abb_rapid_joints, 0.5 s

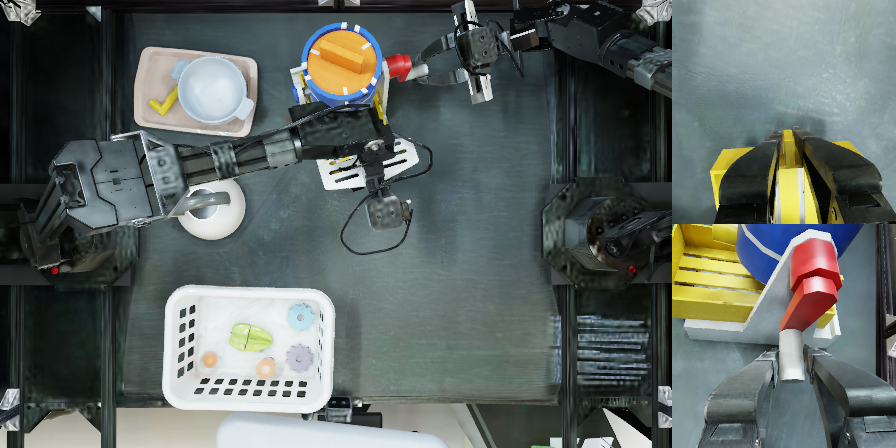R joints -63 13 32 79 56 -141, 270 -128 106, -13 85 -51, 94 27 22, 17. L joints 16 39 -24 -14 76 91, 95 -46 60, -23 -6 -97, -28 96 1, 8. Camera 8 16 870, 1 -1 -100, 0 -100 1
T_ROB_R: MoveAbsJ [-63.3,12.7,32.0,78.9,55.8,-140.5], vmax, fine, tool0;
T_ROB_R: g_MoveTo 17.0;
T_ROB_L: MoveAbsJ [15.7,38.7,-23.8,-14.3,75.6,91.5], vmax, fine, tool0;
T_ROB_L: g_MoveTo 7.6;

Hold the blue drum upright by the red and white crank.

T_ROB_R: g_MoveTo 0.0;
T_ROB_L: MoveAbsJ [15.7,38.5,-23.8,-13.9,75.9,91.3], vmax, fine, tool0;
T_ROB_L: g_MoveTo 0.0;
